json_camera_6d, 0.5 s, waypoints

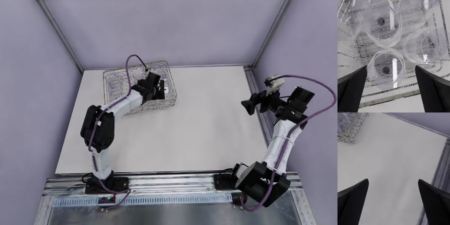R 362 -63 804, -43 -54 73, 89 -41 21, 90. L -89 -100 1023, 2 -26 97, 100 0 -2, 84. Camera 947, -2 -51 -86
{"right": {"position": [0.362, -0.063, 0.804], "rotation": [-0.183, -0.734, -0.654, 0.886, -0.412, 0.215], "gripper": 0.090}, "left": {"position": [-0.089, -0.100, 1.023], "rotation": [-0.006, -0.966, -0.260, 1.000, 0.000, -0.023], "gripper": 0.084}}

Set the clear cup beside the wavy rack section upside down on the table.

{"right": {"position": [0.362, -0.063, 0.804], "rotation": [-0.182, -0.739, -0.649, 0.888, -0.407, 0.214], "gripper": 0.090}, "left": {"position": [-0.095, -0.094, 1.032], "rotation": [-0.023, -0.967, -0.253, 1.000, -0.017, -0.023], "gripper": 0.084}}
